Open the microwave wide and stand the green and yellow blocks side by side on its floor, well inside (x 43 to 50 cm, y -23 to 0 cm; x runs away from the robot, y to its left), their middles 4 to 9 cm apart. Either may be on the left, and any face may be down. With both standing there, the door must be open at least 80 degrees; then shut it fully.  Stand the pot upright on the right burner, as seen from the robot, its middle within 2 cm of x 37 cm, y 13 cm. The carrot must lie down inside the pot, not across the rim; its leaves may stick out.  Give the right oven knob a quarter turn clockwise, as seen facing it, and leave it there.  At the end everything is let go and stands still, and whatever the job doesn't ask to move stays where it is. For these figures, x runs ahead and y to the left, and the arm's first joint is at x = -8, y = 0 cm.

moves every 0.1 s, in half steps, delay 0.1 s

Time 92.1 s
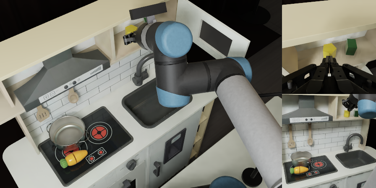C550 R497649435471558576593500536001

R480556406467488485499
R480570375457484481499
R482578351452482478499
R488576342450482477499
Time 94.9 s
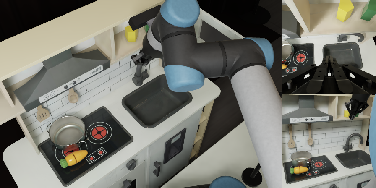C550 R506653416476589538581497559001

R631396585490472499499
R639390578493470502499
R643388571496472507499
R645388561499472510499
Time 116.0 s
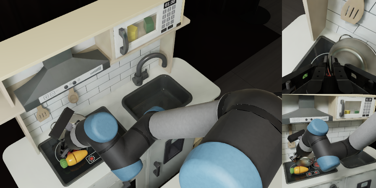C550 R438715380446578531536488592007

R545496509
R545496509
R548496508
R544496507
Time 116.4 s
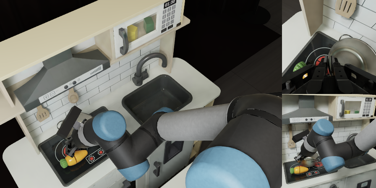C550 R443715381446578531536488592007

R544496507
R546496507
R548496508
R543498509
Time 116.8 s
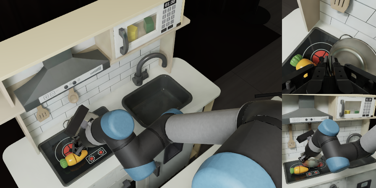C550 R448715382446578531536488592007

R543500509
R544502507
R544504507
R540510506
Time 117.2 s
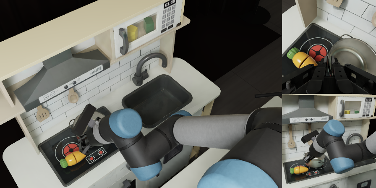C550 R453715383446578531536488592007

R535518507
R528516505500500500527
R517510504500500500527
R512506501500500500527
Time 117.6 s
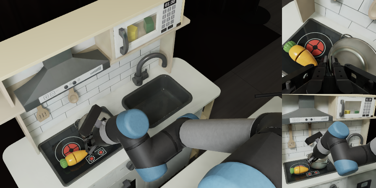C550 R457717384446578531536488592007

R508502500500500500527
R506502500500500500518
hold
hold
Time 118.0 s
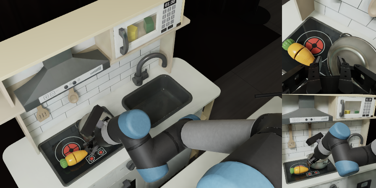C550 R458717384446578531536488593034

hold
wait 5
R505490497
R510480494
R515470489
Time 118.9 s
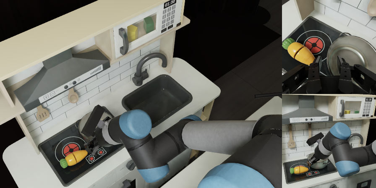C550 R458717384446578531536488592034

R519464488
R522460487
R522458487
R519464490
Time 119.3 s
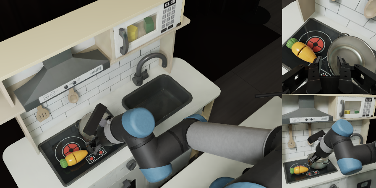C550 R461713382446578531536488592034

R517462490500500500513
R517460492502500500513
R517456492502500500513
R514460493502500500513
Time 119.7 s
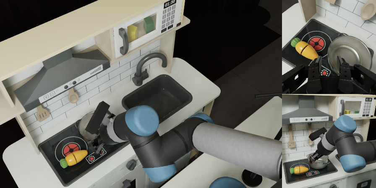C550 R463708381446578531536488592044

R514458493500500500515
R514456495500500500513
R514454495500500500513
R509464496500500500513
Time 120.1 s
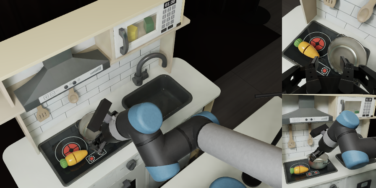C550 R465704380446578531536488592057

R507474498
R502482499
R502490500
R500492502
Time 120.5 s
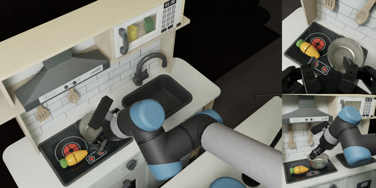C550 R466701379446579531536488593059

R500494502
R500496502
R500496502
hold
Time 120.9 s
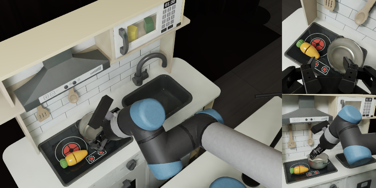C550 R466700379446578531536488592059

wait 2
R498502500500498498500
R490508498500490494500
R483514496499478489500
R471520493496464483500
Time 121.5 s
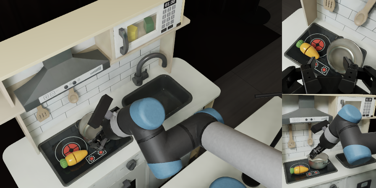C550 R465700379447579530534488593059

R462526488495448478500
R453532484492436475500
R446536478492424475500
R443538473489416477500
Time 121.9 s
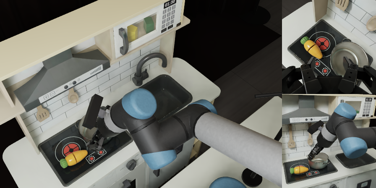C550 R460703378449584517512487598059

R441538471487412478500
R442536469485412484500
R444532467485414488500
R448530468485420492500
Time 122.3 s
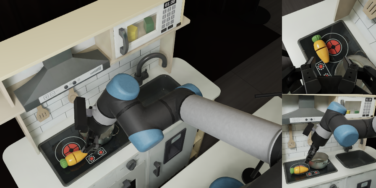C550 R454707375454589495475493597059

R456526470484430496500
R463520474488442499500
R472516481490458499500
R481510485494472500500
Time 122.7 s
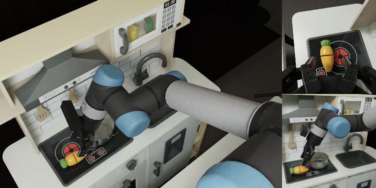C550 R449710372460589478449498586059

R490508491496484499500
R494506492496492499500
R497504495
R497504495
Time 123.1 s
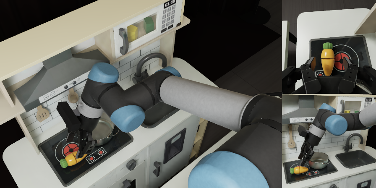C550 R447710372461588474444500583059

R499504496
hold
hold
hold
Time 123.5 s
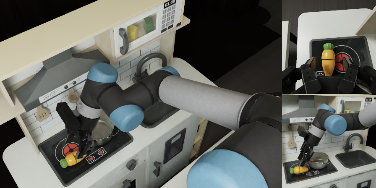C550 R447711371462588473443501582059

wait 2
R498510500
R497518497
R495526497
R495526495
R495528495
R497526495
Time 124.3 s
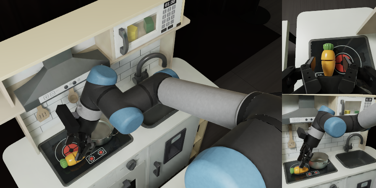C550 R446714371461588473444500583059

R497526495
R497524495
R497522497
R497522497
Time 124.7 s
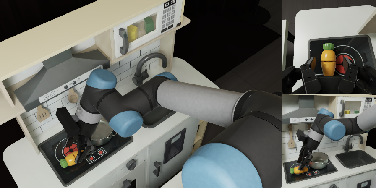C550 R446716370461588473444500583059

R497520497500502500500
R499516498
R499516498
R499514498
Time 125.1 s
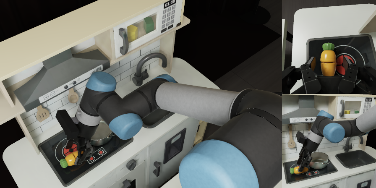C550 R445718370461588473444500583059

R499514498
R499512498
R499512498
R499510498
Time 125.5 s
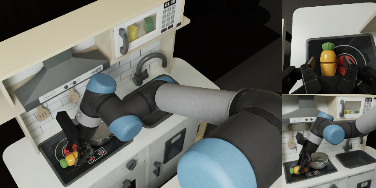C550 R445720370461588473444500583059

R499510498
R499510498
R499510498
R500510498
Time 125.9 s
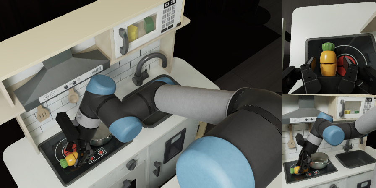C550 R445721369461588473444500583059

R500510498
R500510498
R499510498
R499510498
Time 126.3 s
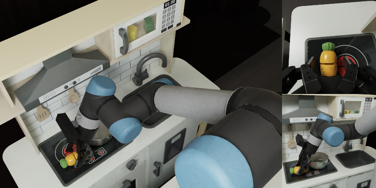C550 R445722369461588473444500583059

R498508500
R500506500
R500504500
hold
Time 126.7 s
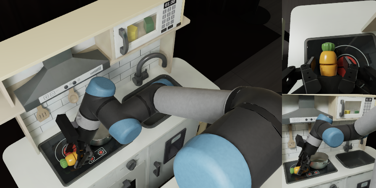C550 R444722369461588473444500583059

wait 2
R502502500500500500460
R502502500500500500460
R500502500500500500460
hold
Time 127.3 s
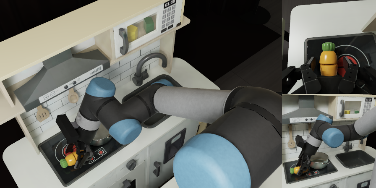C550 R445723369461588473444500583047

R500500500500500500460
R500500500500500500465
R500500500500500500465
R500500500500500500465
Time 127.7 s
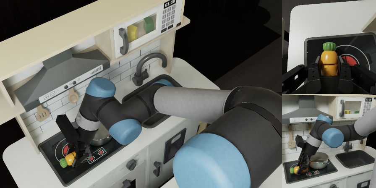C550 R445723369461588473444500583034

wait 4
R502488500
R503476503
R505474503
R505464505502504500490
R506458508502506500490
